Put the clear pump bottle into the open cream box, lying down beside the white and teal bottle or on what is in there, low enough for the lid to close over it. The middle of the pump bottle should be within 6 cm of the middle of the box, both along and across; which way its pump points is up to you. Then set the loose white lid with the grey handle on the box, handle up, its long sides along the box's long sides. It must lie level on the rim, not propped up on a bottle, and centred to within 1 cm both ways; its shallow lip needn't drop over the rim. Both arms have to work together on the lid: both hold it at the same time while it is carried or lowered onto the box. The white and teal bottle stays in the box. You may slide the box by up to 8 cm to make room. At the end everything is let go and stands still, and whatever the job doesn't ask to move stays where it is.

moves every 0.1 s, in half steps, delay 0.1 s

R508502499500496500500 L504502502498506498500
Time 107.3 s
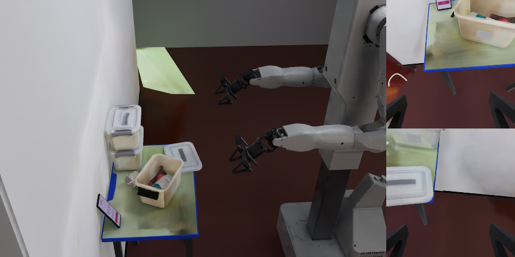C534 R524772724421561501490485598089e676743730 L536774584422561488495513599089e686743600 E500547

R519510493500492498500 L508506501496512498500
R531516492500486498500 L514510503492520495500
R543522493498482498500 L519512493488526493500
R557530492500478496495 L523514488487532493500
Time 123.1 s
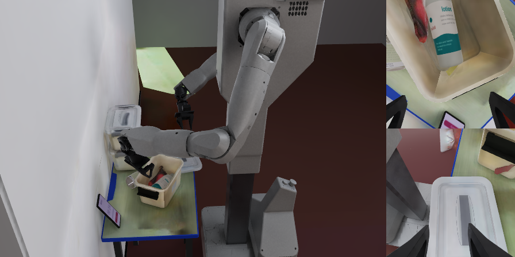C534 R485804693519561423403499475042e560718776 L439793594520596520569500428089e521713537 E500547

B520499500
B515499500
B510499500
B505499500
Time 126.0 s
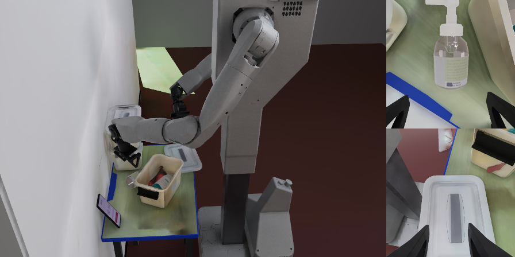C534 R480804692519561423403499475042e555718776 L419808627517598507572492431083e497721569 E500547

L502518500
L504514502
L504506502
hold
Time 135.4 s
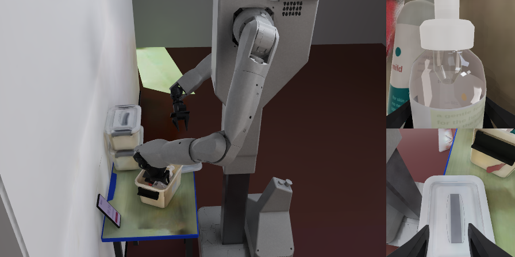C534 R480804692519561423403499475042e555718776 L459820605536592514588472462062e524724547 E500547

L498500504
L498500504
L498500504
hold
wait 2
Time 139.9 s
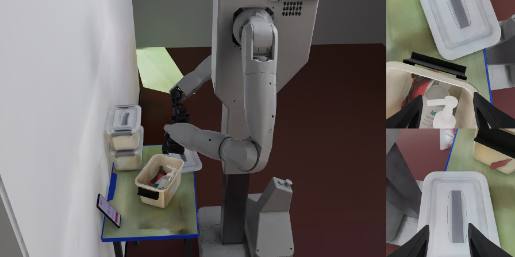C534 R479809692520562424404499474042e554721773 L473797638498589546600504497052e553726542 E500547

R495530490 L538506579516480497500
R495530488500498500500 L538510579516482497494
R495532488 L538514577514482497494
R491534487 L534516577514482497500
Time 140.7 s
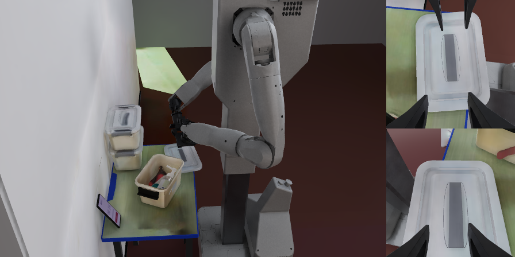C534 R479821690522562425404500472042e550726766 L484805664485580558597502524043e570735563 E500547

R497520490 L508552553508494499495
R497518490 L503554544504496498500
R497512492 L497548536
R499508492 L494538532
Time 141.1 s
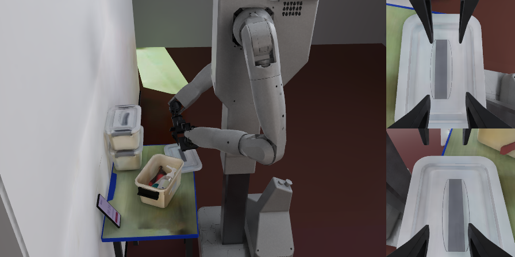C534 R479825689522562424404500472042e549728763 L486817671484579559596499528038e572738572 E500547

R498506494 L488530525
R498506494 L486524519
R498504494 L491520517
R498504496 L495510516
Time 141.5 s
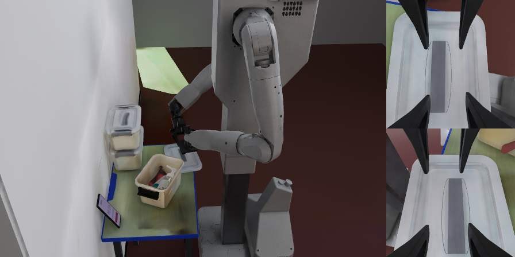C534 R479826688522562424404500473042e549728762 L485822674483579559596499528038e570739576 E500547

R498502496 L495506516
L493506513
R498500496 L493510513
R498500496 L493510515
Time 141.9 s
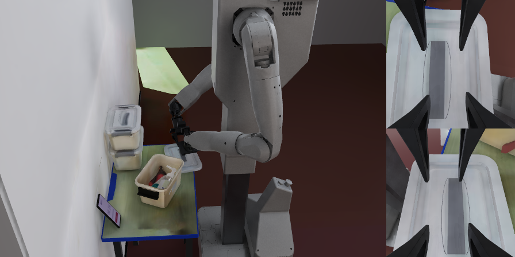C534 R479826688522562424404500473042e549729762 L484825675484579559596499528038e570740578 E500547

L495510516
L495504514
L493498512
L493496510
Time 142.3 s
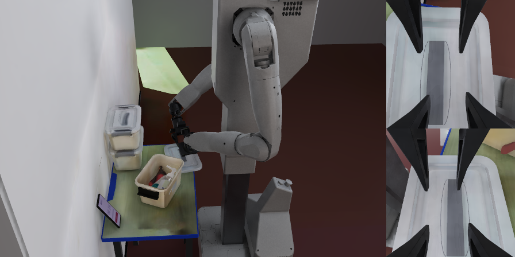C534 R479826688521562424404500473042e549729762 L484827676484579559596498528038e569740580 E500547

L493496508
L495496510
L495496510
L495496508
L498498504
hold
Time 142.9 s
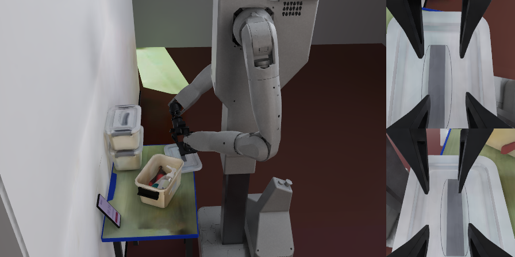C534 R479826688521562424404500473042e548729762 L484826677483578560596499528038e568741580 E500547

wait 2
R494510500 L490510497
R488522497 L482518495
R488526497 L480522494
R490520495 L484520499
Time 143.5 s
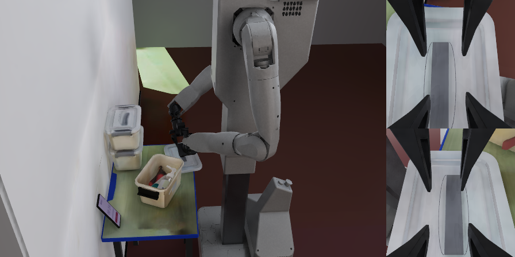C534 R478829688522562425404500473042e547730760 L482829677483578560596499528038e567741581 E500547

R494518498 L490518501
R498516500 L492514499
R498512500 L494508500
R498510500 L494510500
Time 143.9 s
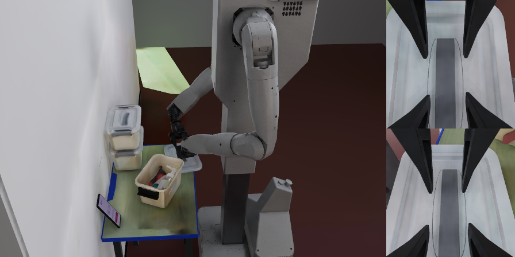C534 R477832688521562424404500473042e545731758 L481832677484578560596499527038e564741583 E500547

R498512500 L496514500
R498512500 L498514500
R500510500 L500512500
R504510498502500500475 L502510498500498498478
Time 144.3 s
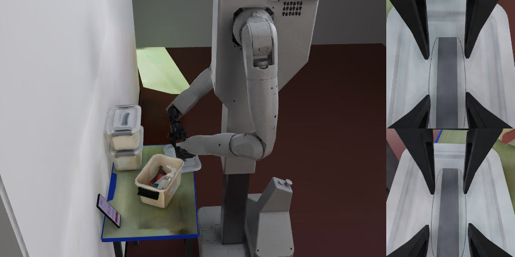C534 R475833688522561424404499472042e544732757 L479834677482577561596501527038e563742583 E500547

R504508498502502500475 L506508498498498498478
R500508498502502500487 L508508499498500498490
R506508498502500500493 L506508498498500498492
R506508498502500500493 L506506498498498498492
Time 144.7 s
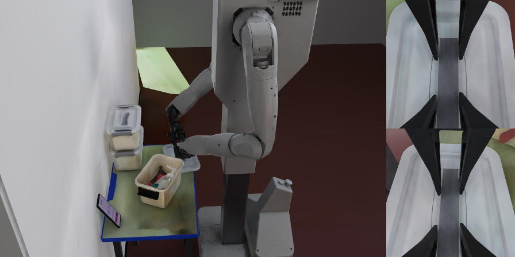C534 R475833687521561424404498472024e544731757 L478834677482577561596501527024e563742584 E500547

R506508498502500500493 L506506498498498498493
R506508498 L506506498
R506508498 L506506498
R506508498 L506506498
R506508498 L506506498
R506508498 L506506498
R506508498 L506506498
R506508498 L506506498
R506508498 L506506498
R506508498 L506506498
R506508498 L506506498
R506508500 L506506498
R506508498 L506506498
R506508498 L506506498
R502488506 L504488506
R499468514 L501470514
R500434524 L500436524
R498406532 L498408532
R495388534 L496390532
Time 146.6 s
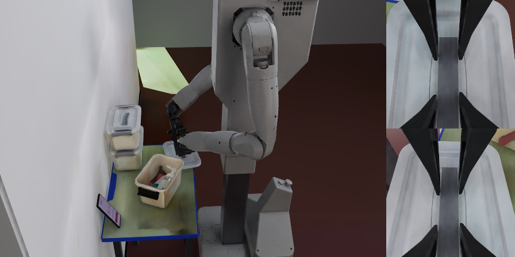C534 R475824691521563425404499472024e547727764 L478824680483579559596499529024e564742583 E500547

R500382530 L498384530
R502380524498502498504 L498380524504504500490
R501382518 L495382516502506500490
R490396479498512500490 L480396476502514502490
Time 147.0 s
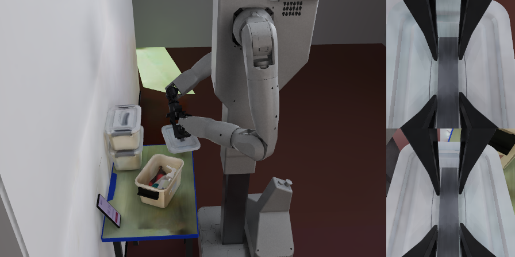C534 R475801696521563425404500473024e551719776 L478801686484579560596499528024e563741579 E500547

R476406448498520502490 L464408447502522502490
R472442428496524502504 L458446423500524502490
R478474424496520502500 L460476423500520502490
R480490426498518500490 L466488427500518502490
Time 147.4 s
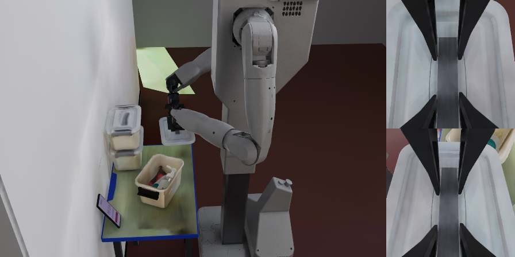C534 R469788685509563423401499488024e554718777 L471789674492578562599500512024e555738568 E500547

R486490449498512500490 L478494448500512500490
R484490447496514502504 L478498448500514500490
R481492438498516502500 L471498438500516502490
R477492428498518500500 L465494429500520500490
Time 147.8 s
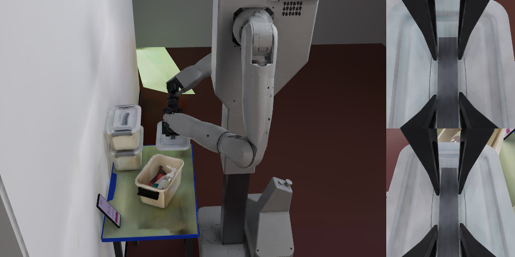C534 R467789675501563423400500499024e556723770 L467789664499578562600500501024e549735559 E500547

R485492441496514500500 L476496444500512500490
R482490442496512502500 L474496446500512502490
R481492436496514502500 L471496440500516502490
R477494428498518500500 L467496431500518500490
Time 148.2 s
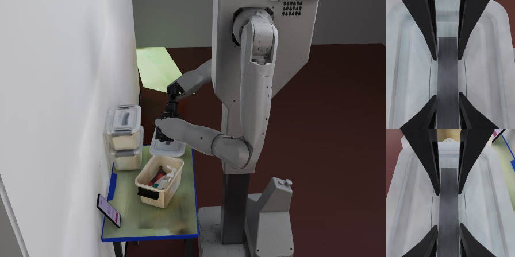C534 R463790664492563423400500510024e557728761 L462790653506578562600500491024e543731552 E500547

R481488440496514500500 L472496446500512500490
R482488442496512502500 L474496448500512500490
R481492436498514502500 L472498442500516500490
R478494426498518500500 L467496429500518500490
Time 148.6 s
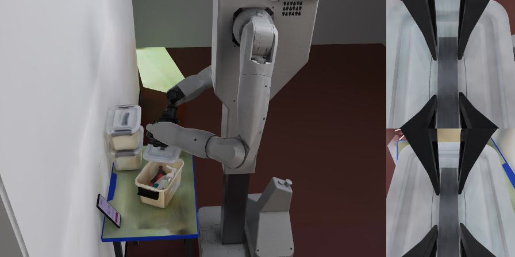C534 R460790654485563424402499519024e558733753 L458790643512578561598500481024e539728548 E500547

R485490439496512502500 L474494446500510500490
R489494441496508502500 L480500448500506500490
R489500435496508500500 L485506441500508500490
R490506427498508500500 L483508431500510500490
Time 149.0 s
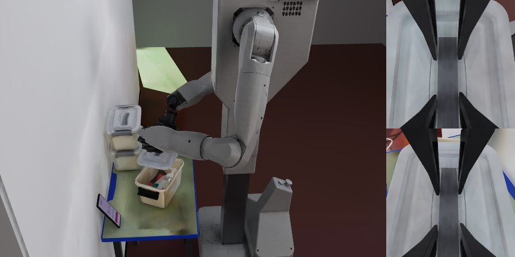C534 R457790642477563426404499529024e558737743 L454790632518578560596500472024e534725543 E500547

R494496443496506502500 L490500453
R495494456 L493500461
R499500458 L499508462
R501504456 L499510462
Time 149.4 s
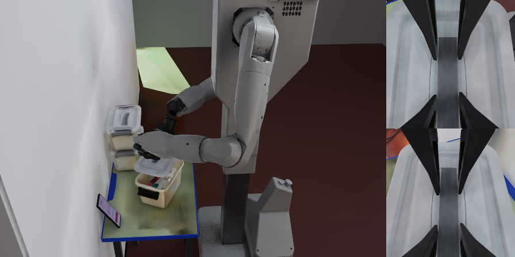C534 R456792632474563427405499533024e558740734 L452792621520579558595500468024e534722540 E500547

R503504456496500500490 L501506466
R503502464496500500504 L502504470
R504498478 L499502484
R503498484 L499500488
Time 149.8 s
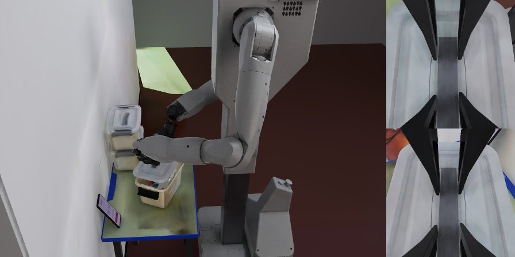C534 R456794625474563427406499533024e557741729 L453794615521579558594500467024e534721538 E500547

R501498484 L497500488
R502498480 L497500484
R504498478 L499500486
R504498478 L501500486
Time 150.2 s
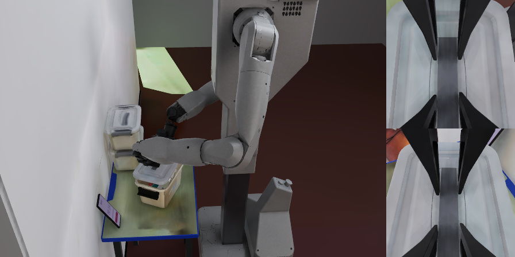C534 R456795624473563427406499533024e556741728 L453795613521579558594500467024e535720537 E500547

R504498480 L499500486
R501496486 L497498492
R501494492 L496496498
R500494494 L496496500
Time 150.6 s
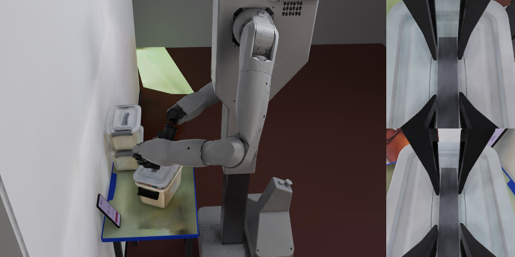C534 R457796622473563427406499533024e556741726 L453796611521579558594499467024e535720536 E500547

R500494494 L496496500
R502492496 L498496502
R502496496
R502496496
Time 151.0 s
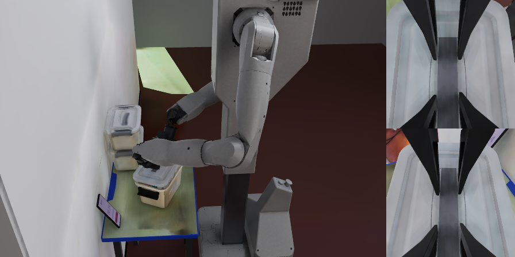C534 R456795621473563427406498533024e556741726 L453796611520579558595500467024e535720536 E500547

R500496498
hold
R504506494 L502508496500502500490
R507514492 L504514494
R509514493 L504514494
R507514492 L504514496
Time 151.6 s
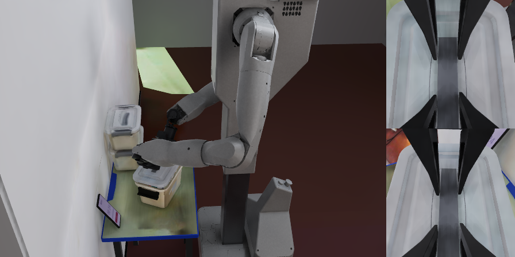C534 R456796620473562426406498533024e556742726 L453797610520578559595500467024e536720536 E500547

R504516496 L504516496
R502516498500502498500 L504518496
R504516498 L504518500
R502518500502502498490 L502520502
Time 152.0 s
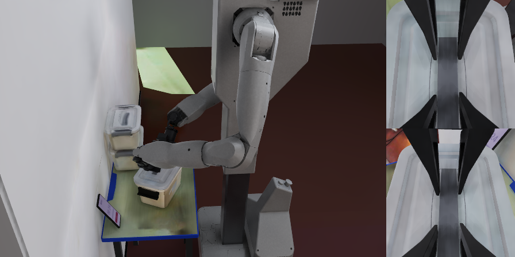C534 R457799620473562426406499533024e556742725 L454799609521578559595499468024e536720536 E500547

R500516502502500500504 L500516504
R500510502 L500510504
R500504502 L500506502
R502504502 L502504502
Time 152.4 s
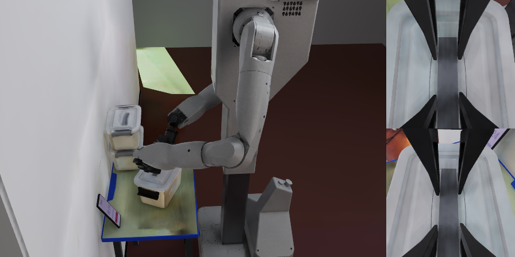C534 R457800620473562426406498533024e556742724 L454800609520578559594500467024e536720537 E500547

R502506502 L502504502
R502506502 L500504502
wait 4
R502502500500500498520 L500500502502502500519
R502502500500500500520 L500500502502502500519
R500500500500500500513 L504500500500502500513
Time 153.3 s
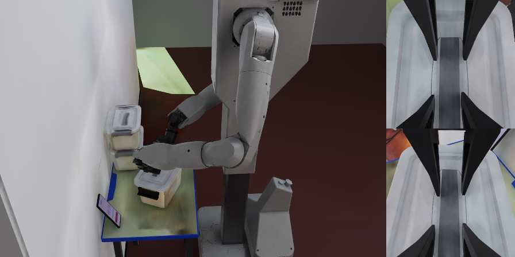C534 R458800619474562426405499533041e556742724 L453801611520578560595501468040e536721537 E500547

R494498504 L505500492
R494498504 L503500490
R496498502 L500500494
hold
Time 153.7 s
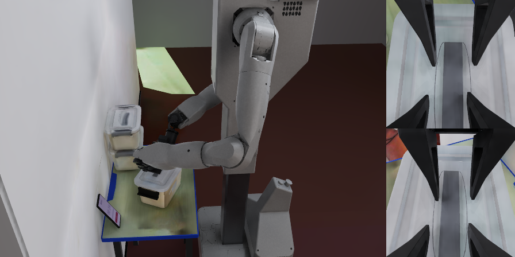C534 R458800619474562426406499533042e556742724 L453801611520578560595501467041e535721538 E500547

R498484500 L500486498
R500468500 L500470498
R509440515 L503446484
R520426530 L500430470
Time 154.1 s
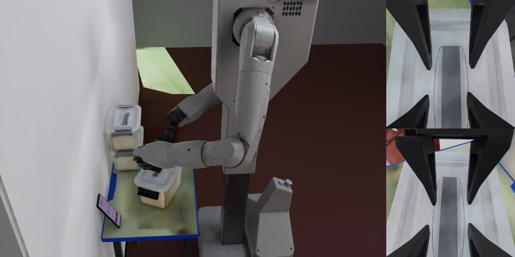C534 R457793619473561426406498533042e558741727 L454796611521577560594501466041e536719535 E500547

R538436551 L500430448
R549450562 L505442434
R548468552 L508460446
R537480537 L509474459
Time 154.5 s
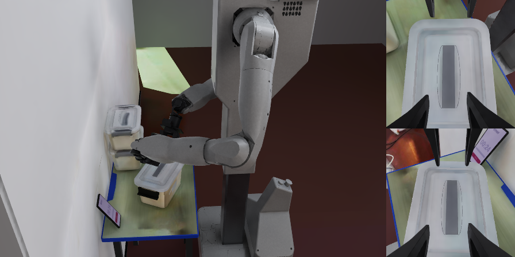C534 R464781629473562426406498533042e563739735 L453782601520578560594502466041e538713528 E500547

R519490517 L506488480
R506494504 L506498496
L506502504
L506502504
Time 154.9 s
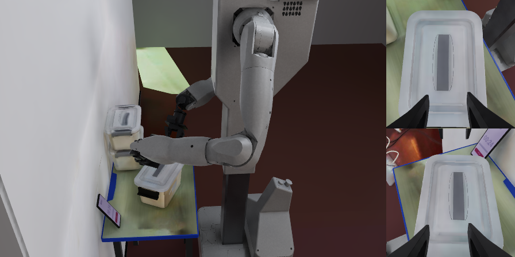C534 R467781631473562426406499533042e567737739 L453781597519579559594501467041e539710525 E500547

L504502502
hold
hold
hold
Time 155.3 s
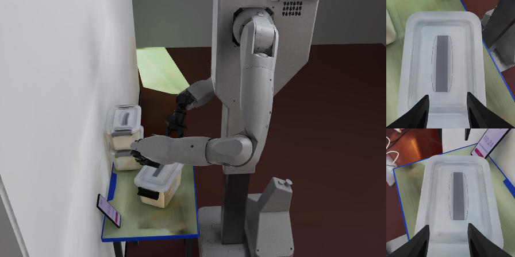C534 R467781631473562426406499533042e567737739 L454781598520578559594501467041e539710525 E500547

hold
hold
hold
hold
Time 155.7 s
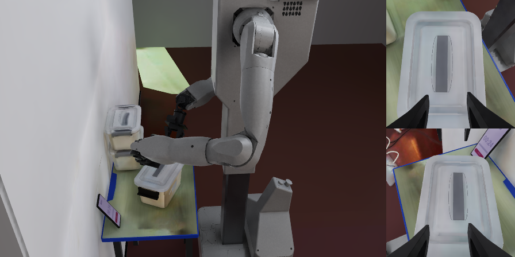C534 R467781631473562426406499533042e567737739 L454781598520578559594501467041e539711525 E500547

hold
hold
hold
hold
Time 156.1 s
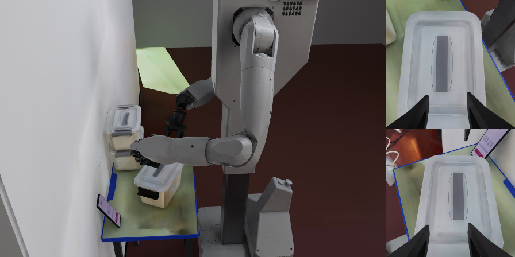C534 R467781631473562426406499533042e567737739 L454781598520578559594501467041e539711525 E500547

hold
hold
hold
hold
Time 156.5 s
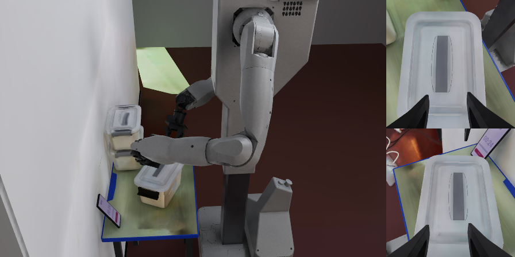C534 R467781631473562426406499533042e567737739 L454781598520578559594501467041e539711525 E500547

done
